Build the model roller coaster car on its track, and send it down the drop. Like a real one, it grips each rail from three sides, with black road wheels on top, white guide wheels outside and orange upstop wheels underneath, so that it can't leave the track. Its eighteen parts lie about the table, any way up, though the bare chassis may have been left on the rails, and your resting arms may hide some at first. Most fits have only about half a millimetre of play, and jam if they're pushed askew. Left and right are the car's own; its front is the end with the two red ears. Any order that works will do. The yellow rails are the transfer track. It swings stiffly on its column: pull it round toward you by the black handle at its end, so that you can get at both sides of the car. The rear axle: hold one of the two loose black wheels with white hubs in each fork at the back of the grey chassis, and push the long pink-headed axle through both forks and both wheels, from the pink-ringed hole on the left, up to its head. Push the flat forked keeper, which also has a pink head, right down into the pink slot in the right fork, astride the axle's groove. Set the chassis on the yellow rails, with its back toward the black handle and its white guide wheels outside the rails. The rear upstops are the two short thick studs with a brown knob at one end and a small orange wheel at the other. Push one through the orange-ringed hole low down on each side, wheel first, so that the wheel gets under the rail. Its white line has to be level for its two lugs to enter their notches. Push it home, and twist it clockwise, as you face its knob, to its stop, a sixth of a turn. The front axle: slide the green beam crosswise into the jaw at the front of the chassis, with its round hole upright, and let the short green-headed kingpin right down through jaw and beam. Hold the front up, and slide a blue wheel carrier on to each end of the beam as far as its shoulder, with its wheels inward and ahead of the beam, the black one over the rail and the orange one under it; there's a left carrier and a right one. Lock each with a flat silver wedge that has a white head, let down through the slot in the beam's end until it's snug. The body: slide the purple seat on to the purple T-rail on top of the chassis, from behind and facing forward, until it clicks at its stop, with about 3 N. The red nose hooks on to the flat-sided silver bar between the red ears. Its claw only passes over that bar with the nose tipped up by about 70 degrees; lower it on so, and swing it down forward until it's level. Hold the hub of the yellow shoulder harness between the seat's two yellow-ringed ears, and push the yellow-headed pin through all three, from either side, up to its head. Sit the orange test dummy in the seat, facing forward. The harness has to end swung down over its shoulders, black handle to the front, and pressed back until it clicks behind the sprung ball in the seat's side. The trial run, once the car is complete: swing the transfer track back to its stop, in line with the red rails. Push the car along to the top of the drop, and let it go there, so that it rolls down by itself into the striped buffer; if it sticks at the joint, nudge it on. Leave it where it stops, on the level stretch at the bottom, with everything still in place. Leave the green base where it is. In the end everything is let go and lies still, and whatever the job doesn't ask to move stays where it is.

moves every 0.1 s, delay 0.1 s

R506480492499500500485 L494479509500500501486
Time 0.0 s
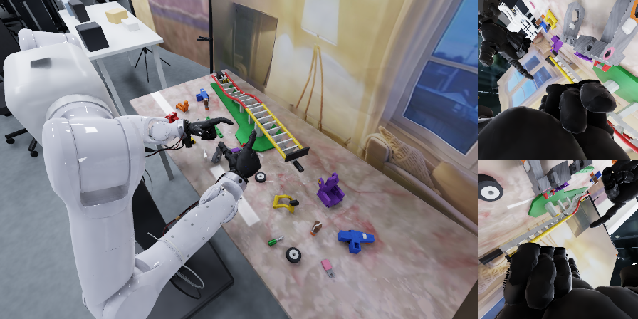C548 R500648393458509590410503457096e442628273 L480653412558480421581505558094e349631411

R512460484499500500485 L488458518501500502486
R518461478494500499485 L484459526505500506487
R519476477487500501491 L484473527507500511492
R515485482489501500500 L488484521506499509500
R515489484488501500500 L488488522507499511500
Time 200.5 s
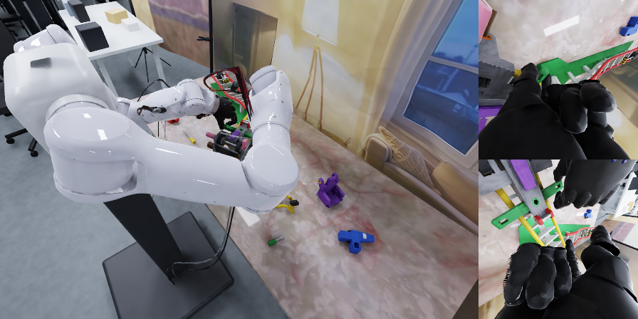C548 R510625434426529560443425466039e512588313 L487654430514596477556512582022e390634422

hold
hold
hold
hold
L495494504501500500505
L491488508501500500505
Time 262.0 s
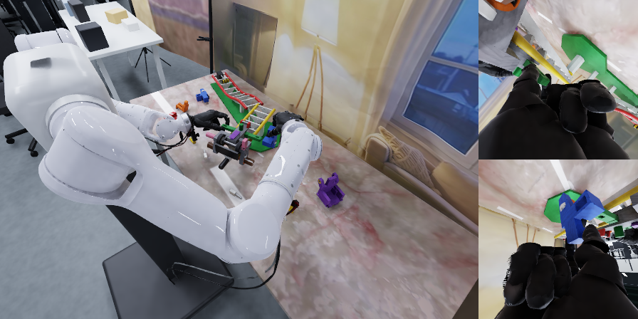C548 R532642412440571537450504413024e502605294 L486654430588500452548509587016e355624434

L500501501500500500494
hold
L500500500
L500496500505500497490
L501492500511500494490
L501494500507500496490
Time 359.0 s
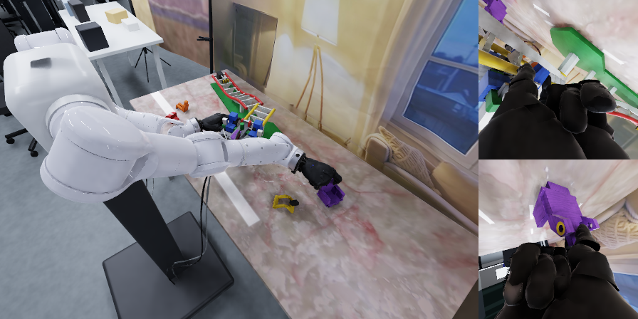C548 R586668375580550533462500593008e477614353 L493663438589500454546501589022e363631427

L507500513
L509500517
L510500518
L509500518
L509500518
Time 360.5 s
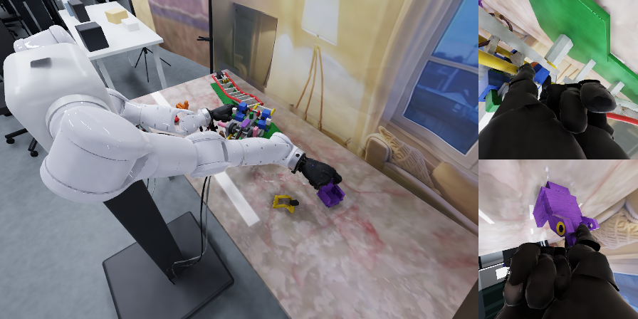C548 R586668375580550533462500593008e477614353 L503663455589500454546501589022e374630432

L504500507
L502500505
L501500502
hold
hold
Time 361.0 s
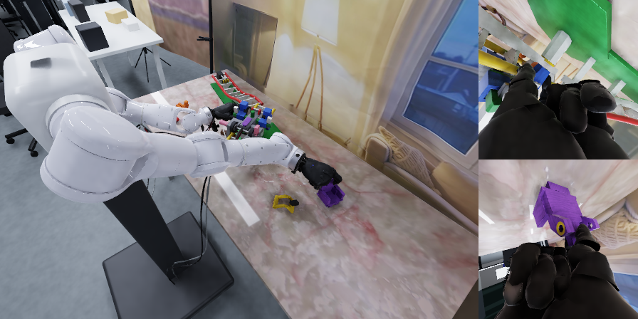C548 R586668375580550533462500593008e476614353 L504663457589500454546501589022e375630433

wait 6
R500482498500498500495
R500464497499496500495
R501443493496493495495
R503434490495489493495
R499433490495487493495
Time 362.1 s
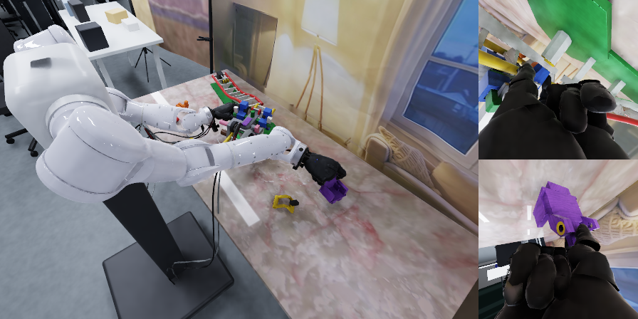C548 R586656373576553538454501589008e465622351 L504663458589500454546501589022e375630433

R496433491494486493495
R489435499493484492495
R482438506493483492495e484514478
R476443512494482493495e482510484
R473446513495482494495
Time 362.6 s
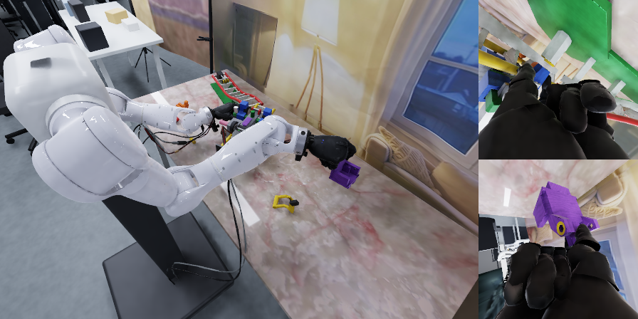C548 R580628372567552553432514572008e458632336 L504663458589500454546501589022e375630433

R472447512493483493495
R472447512493483493495
R472447514494482493495
R472446513494482493495
R471450513494482494495
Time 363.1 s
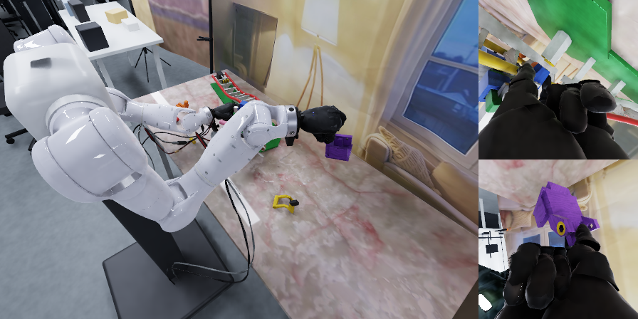C548 R565603379549556567413527541008e456636326 L504663458589500454546501589022e375630433

R470453513495483494495
R468465515497483496495
R467478516498484498495
R476487511498489499495
R476495511499489500495
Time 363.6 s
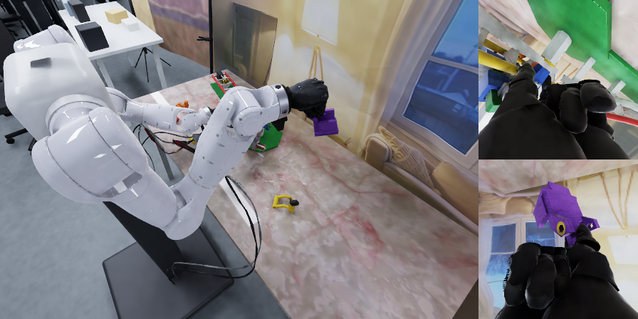C548 R552592385531559574406530515008e459636322 L504663458589500454546501589022e375630433

R470500514500487501495
R472503512500489501495
R472503512500488502495
R469505514500487503495
R473503512500489501495
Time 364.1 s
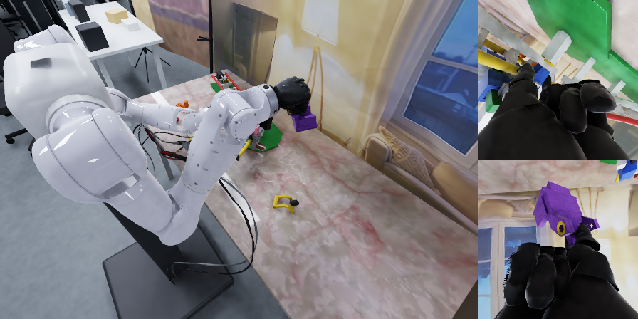C548 R536595392508561579403523492008e456637319 L504663458589500454546501589022e375630433

R472504514500488502495
R469505515500487502495
R472504513500488502495
R471505513500488502495
R470504514501487502495
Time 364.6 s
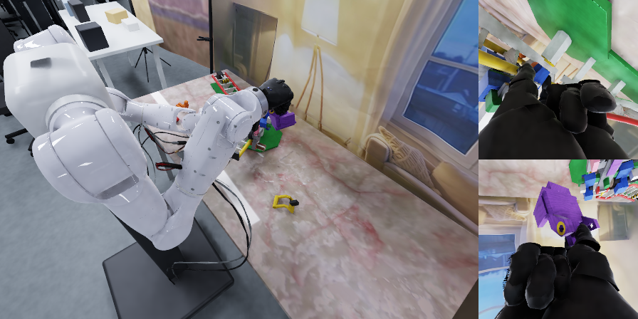C548 R524599399489561578405517473008e452638316 L504663458589500454546501589022e375630433

R472504514501488502495
R472505513500488502495
R469506515500487503495e500500494
R472505514500488502495
R472506514500488502495
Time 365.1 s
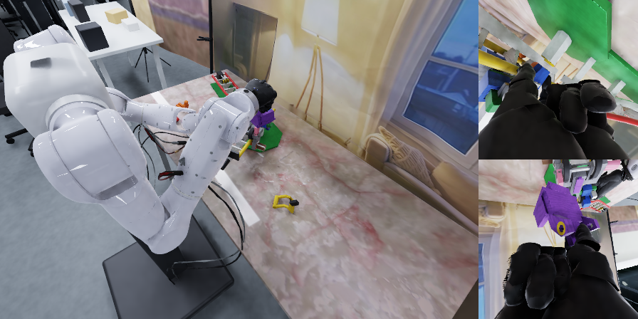C548 R509603405468559574412511453008e450638314 L504663458589500454546501589022e375630433

R470507515500487503495
R472507514500488502495
R476510512501486503495
R477514512501483504495
R490510506500491502495
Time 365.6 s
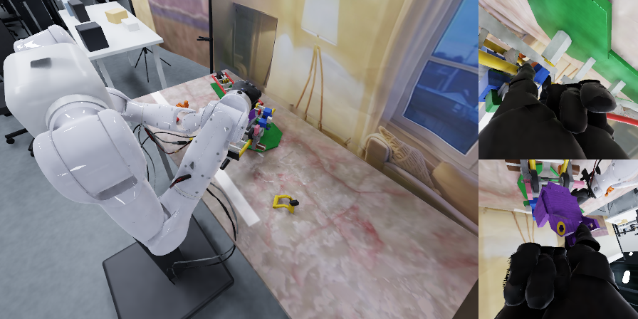C548 R494610413444555561428504430008e451638313 L504663458589500454546501589022e375630433

R500511502500492501495
R501514500500488502495
R505516499500490502495
R506511499500492501495
R505509500500494501495
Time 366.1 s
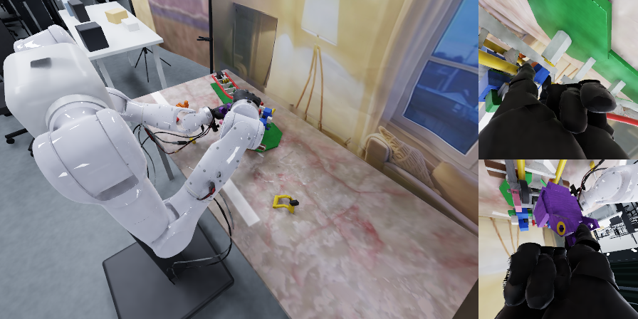C548 R493617412432552551440501420008e454638312 L504663458589500454546501589022e375630433

R505506500501495500495
R503505500501495500495
R503504500500496500495
R503504500500496500495
R503503500501496500495
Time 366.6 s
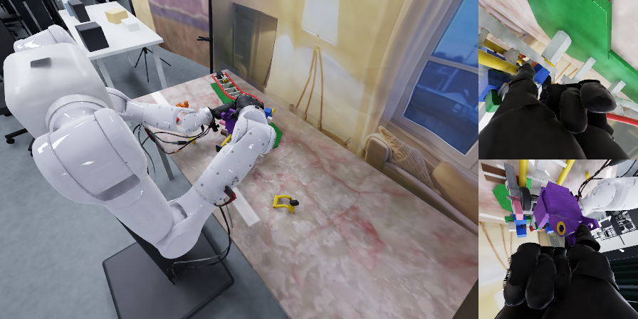C548 R495622412426550545447499415008e458637311 L504663458589500454546501589022e375630433

R502502500501497500495
hold
R500498501
R500497501
R500497501
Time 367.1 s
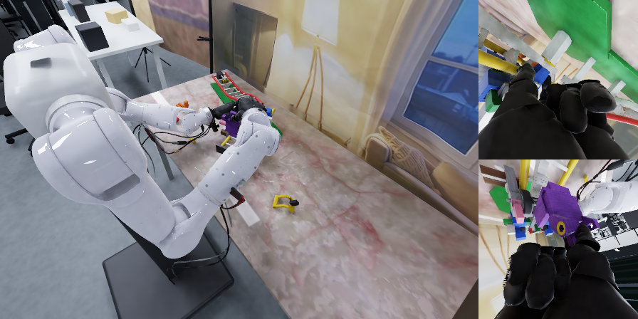C548 R495623412424549543450498413008e460637311 L504663458589500454546501589022e375630433

R500496501
R500496501
R500497501
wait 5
R502500501499500500495
R505500503498501500495
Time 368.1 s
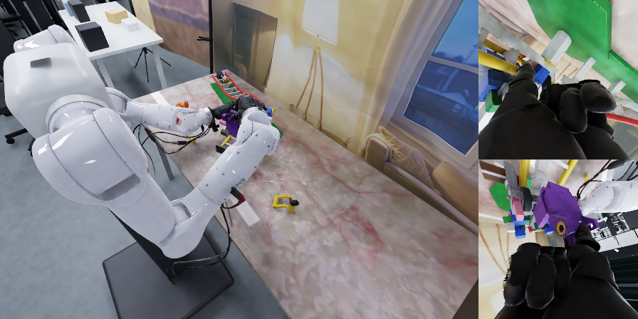C548 R496622412425550543450499413008e460637312 L504663458589500454546501589022e375630433

R505500503
R503501503
R501501502
hold
hold
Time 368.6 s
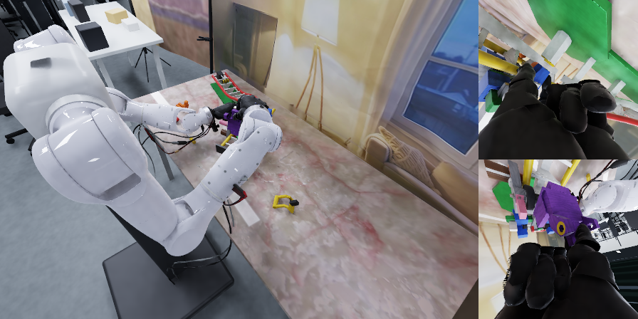C548 R497622413425551543450498414008e462636313 L504663458589500454546501589022e375630433

hold
R499501501
R499502501
R499502501
hold
R500501502
R502501503
R502500504
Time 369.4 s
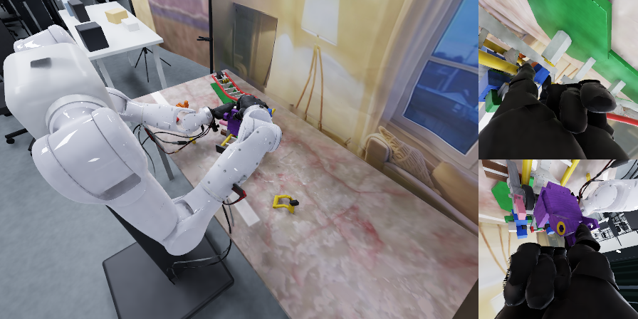C548 R497623414425551543450498414008e462636313 L504663458589500454546501589022e375630433

R502500504
R502500504
R502500504
R501500503
hold
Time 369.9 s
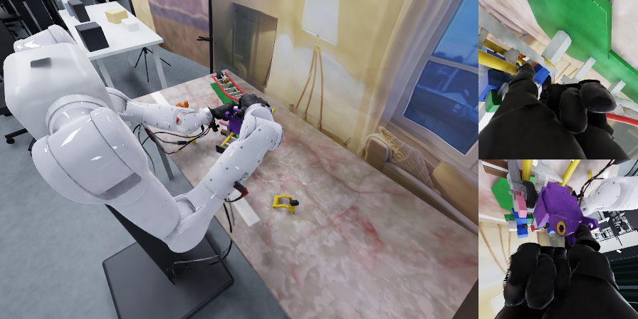C548 R498623415425550543449498414008e463636315 L504663458589500454546501589022e375630433

hold
hold
R502500504502500499495
R505501506503500498495
R505501507504499498495
R505501508504499498495
